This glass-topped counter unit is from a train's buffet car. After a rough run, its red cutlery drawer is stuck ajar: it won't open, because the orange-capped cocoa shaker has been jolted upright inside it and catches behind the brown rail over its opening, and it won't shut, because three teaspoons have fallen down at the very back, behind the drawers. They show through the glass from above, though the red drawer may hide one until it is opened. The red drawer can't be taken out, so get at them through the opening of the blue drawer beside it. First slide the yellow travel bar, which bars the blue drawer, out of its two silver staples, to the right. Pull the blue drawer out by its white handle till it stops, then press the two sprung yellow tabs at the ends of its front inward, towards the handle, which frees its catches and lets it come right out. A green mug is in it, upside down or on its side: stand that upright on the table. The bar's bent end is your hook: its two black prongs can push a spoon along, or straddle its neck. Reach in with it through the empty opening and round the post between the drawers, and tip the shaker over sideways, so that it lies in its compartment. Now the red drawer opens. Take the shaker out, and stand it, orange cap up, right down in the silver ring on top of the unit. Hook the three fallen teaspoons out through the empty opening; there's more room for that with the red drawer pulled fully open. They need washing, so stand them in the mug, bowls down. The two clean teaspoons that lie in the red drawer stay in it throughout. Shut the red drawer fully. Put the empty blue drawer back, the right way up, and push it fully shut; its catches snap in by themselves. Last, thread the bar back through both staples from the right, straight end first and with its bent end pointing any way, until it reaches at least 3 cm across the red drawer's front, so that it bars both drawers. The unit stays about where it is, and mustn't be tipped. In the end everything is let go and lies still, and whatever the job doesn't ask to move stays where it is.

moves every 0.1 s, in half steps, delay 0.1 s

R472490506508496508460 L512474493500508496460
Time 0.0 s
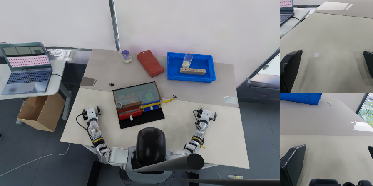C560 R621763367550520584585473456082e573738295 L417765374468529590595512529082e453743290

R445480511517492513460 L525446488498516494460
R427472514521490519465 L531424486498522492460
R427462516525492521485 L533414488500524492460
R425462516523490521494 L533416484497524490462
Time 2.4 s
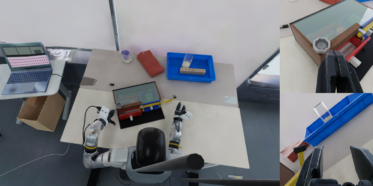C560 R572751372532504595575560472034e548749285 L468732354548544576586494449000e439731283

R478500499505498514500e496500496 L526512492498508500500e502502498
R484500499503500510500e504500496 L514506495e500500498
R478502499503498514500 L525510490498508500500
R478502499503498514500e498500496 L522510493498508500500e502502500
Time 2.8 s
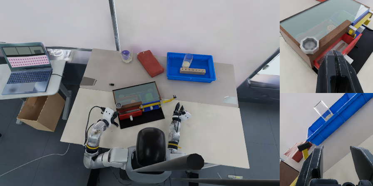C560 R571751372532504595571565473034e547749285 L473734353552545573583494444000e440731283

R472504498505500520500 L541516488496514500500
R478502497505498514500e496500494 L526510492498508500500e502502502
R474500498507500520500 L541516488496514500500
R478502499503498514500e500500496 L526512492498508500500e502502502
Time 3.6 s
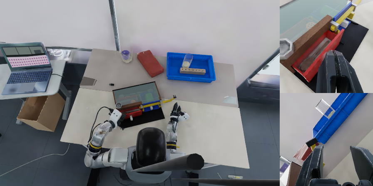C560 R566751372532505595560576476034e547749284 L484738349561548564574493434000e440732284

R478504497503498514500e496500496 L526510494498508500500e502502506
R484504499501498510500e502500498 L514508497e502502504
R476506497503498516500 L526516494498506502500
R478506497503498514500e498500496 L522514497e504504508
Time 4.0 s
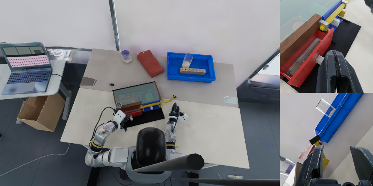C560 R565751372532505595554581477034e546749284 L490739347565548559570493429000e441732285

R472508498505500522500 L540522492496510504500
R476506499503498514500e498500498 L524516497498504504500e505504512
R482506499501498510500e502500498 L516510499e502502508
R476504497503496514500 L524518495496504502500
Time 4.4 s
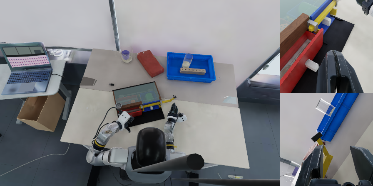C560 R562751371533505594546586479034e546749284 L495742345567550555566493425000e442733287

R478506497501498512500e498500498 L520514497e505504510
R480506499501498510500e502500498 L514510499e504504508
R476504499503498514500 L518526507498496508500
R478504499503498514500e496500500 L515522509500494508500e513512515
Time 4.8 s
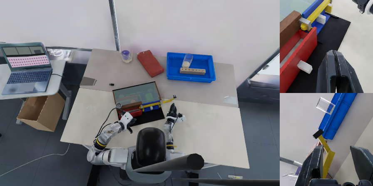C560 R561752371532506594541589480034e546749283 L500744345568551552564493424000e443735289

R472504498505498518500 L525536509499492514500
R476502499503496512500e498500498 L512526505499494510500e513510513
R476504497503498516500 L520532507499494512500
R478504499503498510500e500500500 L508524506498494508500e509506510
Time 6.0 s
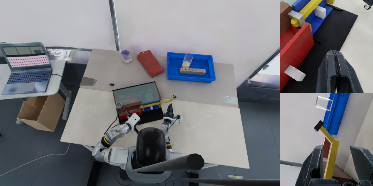C560 R556752370532507594523596485034e547749284 L505752346560558556568500427000e448738294

R482500499502498508500e502500502 Le498498502
R476500499505496510500
R480500499505498510500
R482502499502498508500e496500500 Le494494502
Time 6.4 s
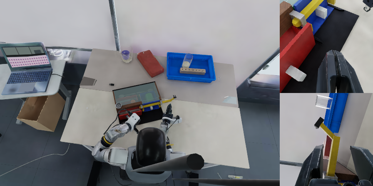C560 R554752370532506594518597487034e547749284 L505752346560558556568499427000e447737294

R480502499503498510500
R480502499502496508500e498500502 Le494494502
R478502499503498512500
R478502499502496508500e498500502 Le498498500
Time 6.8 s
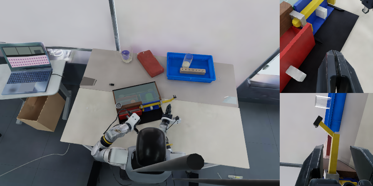C560 R553753370532507595513599489034e546749285 L505752346560558556568499427000e447737294

R478500499503498512500
R480500499502496508500e500500502 Le496496500
R478500499505498512500
R478498499505498510500
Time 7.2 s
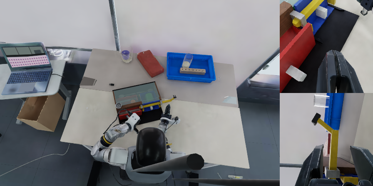C560 R552753370532507595508599490034e546749285 L505752346560558556569500427000e446736294

R484498499502498506500
R486500501
R486500501
R488498501
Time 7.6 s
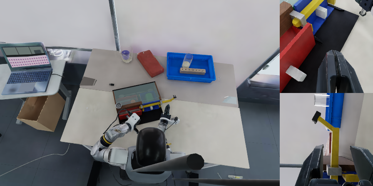C560 R551753370532507594505599491034e546749285 L505752346560558556569499427000e446736294

R488498501
R490498501
R492498500
R496498500
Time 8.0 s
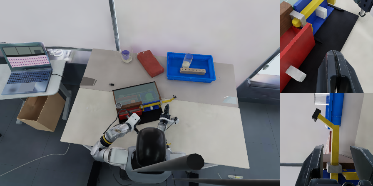C560 R550753370531507595505599491034e546749285 L505752346560558556569499427000e446736294

hold
hold
hold
Re504500502 Le500500500
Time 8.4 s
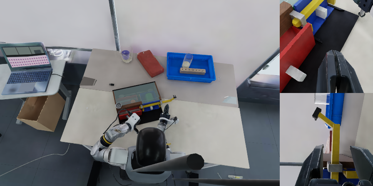C560 R549753370531507595505599491034e545749285 L505752346560558556569499427000e446736294

R497504514500500504500
R496506526
R498514532500502508500
R501514522498502506500
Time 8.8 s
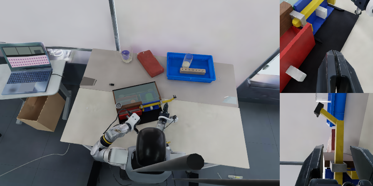C560 R548752373530506595504600493034e545749288 L505752346560558556569499427000e446736294

R505514518
R509508516
R509508516
R509506516
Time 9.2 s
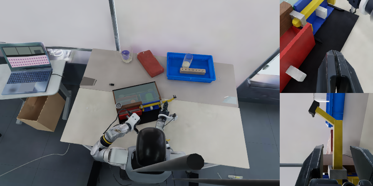C560 R548754376530506595503600492034e544748291 L505752346560558556569499427000e446736294

R511506515
R511506517
R509506512
R506506506
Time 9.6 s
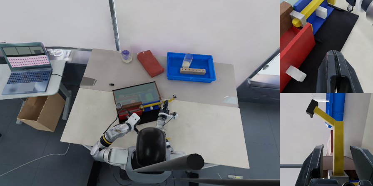C560 R549754379530507595502600492034e544747293 L505752346560558556569499427000e446736294

R506504502
R506502502
R504500502
R504500502
R504500502
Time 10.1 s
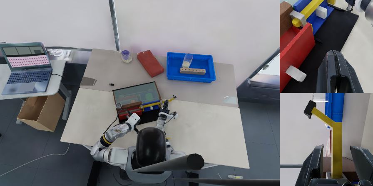C560 R549754379530507595502600492034e544747294 L505752346560558556569499427000e446736294

hold
hold
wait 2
R500500500500500500494
R500500500500500500494
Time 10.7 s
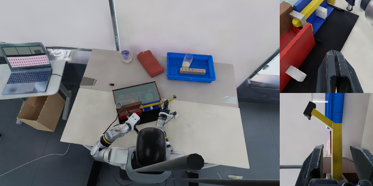C560 R550754379530507595502600492033e544747294 L505752346560558556569499427000e446736294

R500500500500500500488
R500500500500500500488
R500500500500500500488
R500500500500500500489
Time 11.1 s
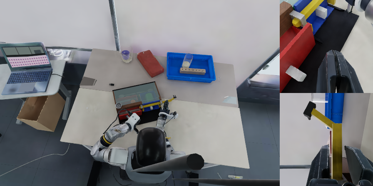C560 R550754379530507595502600492016e544747294 L505752346560558556569499427000e446736294

R500500500500500500491
R500500500500500500493
R500500500500500500495
R500500500500500500495
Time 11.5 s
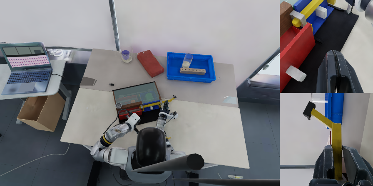C560 R550754379530507595502600492013e544747294 L505752346560558556569499427000e446736294

R500500500500500500504
hold
hold
hold
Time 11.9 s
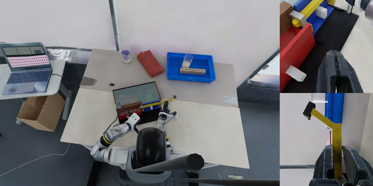C560 R550754379530507595502600492013e545747294 L505752346560558556569499427000e446736294

R512500503
R524500507
R541498512502500498500
R551498513
R559498515
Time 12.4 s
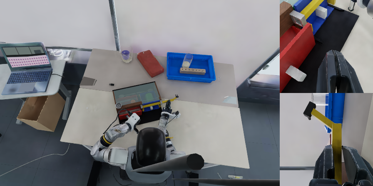C560 R556754381531506595503600492012e548747295 L505752346560558556569499427000e446736294

R563500516
R565500516
R567500516e519494511
R567500516e515492513
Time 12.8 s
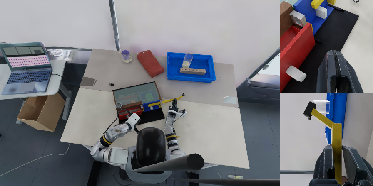C560 R566754383531506595503600492012e554746296 L505752346560558556569499427000e446736294

R567500516
R569498516
R569500516
R565502514
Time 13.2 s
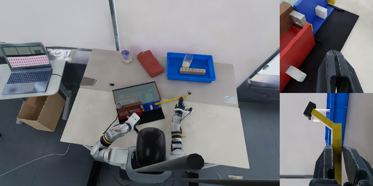C560 R578754386530506595504600492012e557744300 L505752346560558556569499427000e446736294

R557502511e511486521
R549500509e505488520
R530500504
R526498504
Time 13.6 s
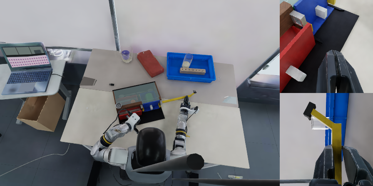C560 R585755388530507595502600492012e560741303 L505752346560558556569499427000e446736294

R526496504
R526496504
R522496505
R522494505
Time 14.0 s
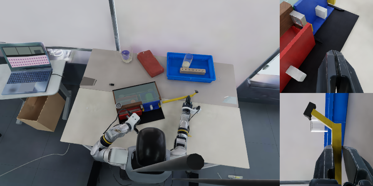C560 R589755389530507595503600491012e562739305 L505752346560558556569499427000e446736294

R522494505
R522494503
R516494503
R512492501
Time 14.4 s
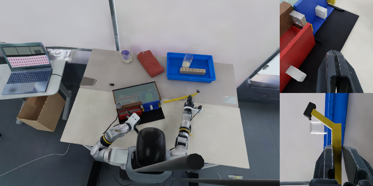C560 R591755389530507595503600491012e563738306 L505752346560558556569499427000e446736294

R508492502
R508490502e494500504
R508490502e494500504
R508492500
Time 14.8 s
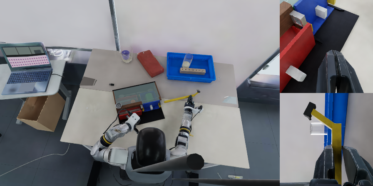C560 R592755390530507595502600492012e563738306 L505752346560558556569499427000e446736294

R502496500
hold
hold
hold
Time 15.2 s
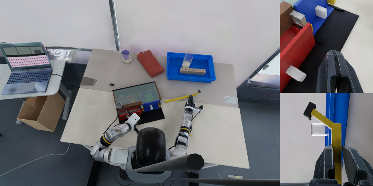C560 R593754390530507595502600492012e563738307 L505752346560558556569499427000e446736294

hold
hold
hold
R495504490490488497490
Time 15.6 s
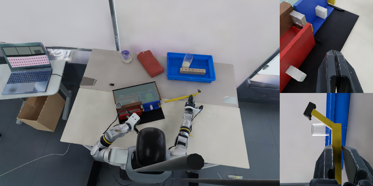C560 R593754390531507595502600492012e563738306 L505752346560558556569499427000e446736294

R491506481482476493490
R488506473475468489490
R483500475475464491490
R484498475477464491490
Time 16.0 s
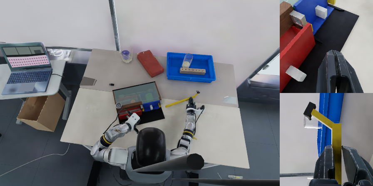C560 R592756386519517597509598481012e567739301 L505752346560558556569499427000e446736294

R486502473477464489490
R482508471477464489490
R486508469477466487490
R488508467477466487490
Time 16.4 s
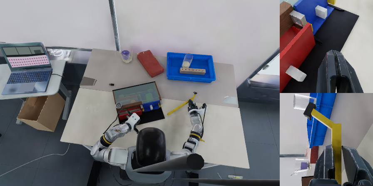C560 R590756381500531595523593470012e573737298 L505752346560558556569499427000e446736294

R490506467479466485490e524480497
R492508466479466485490e522478501
R496514464479468483490
R498510464481468481490
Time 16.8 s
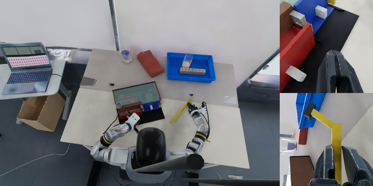C560 R587758376482545587542584465012e578732297 L505752346560558556569499427000e446736294

R496508466483468481490
R494508466483468479490
R496510466485468479490
R494510464487468479490
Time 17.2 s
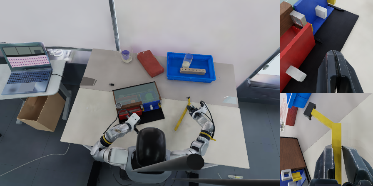C560 R585759371472556578558575467012e582728297 L505752346560558556569499427000e446736294

R496508466487468479490
R496506466489468477490
R494504468490468475490
R496504468494468474490
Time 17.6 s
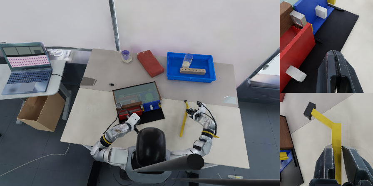C560 R583761365466566567574563475012e585724297 L505752346560558556569499427000e446736294

R498504468494468474490
R500506466494468474490
R500506466496470474490
R500504468498470472490
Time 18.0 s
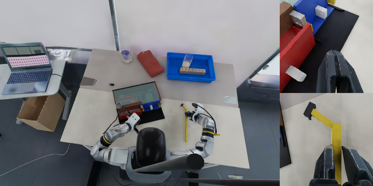C560 R581762360464574556587549491012e587721296 L505752346560558556569499427000e446736294

R498502470502470472490
R501504478503474478490
R503508484503480484490
R507510490503488488490
